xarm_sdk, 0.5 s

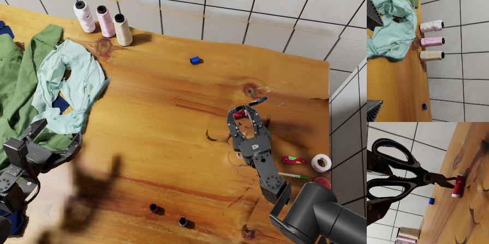R 554 -153 162, 91 32 -25, -39 89 -26, 40. L 480 336 124, 94 -24 -26, -25 -97 -3, 108. Camera 150 -49 949, 41 5 -91, 12 -99 0
right.set_servo_cartesian([554.4, -152.7, 161.8, -133.9, 68.9, -112.3])
right.set_gripper_position(318)
left.set_servo_cartesian([480.3, 336.2, 124.1, -173.1, -74.7, -21.4])
left.set_gripper_position(850)

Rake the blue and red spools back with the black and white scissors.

right.set_servo_cartesian([554.0, -151.0, 168.9, -133.9, 69.1, -112.3])
right.set_gripper_position(203)
left.set_servo_cartesian([480.2, 336.2, 124.0, -173.2, -74.7, -21.3])
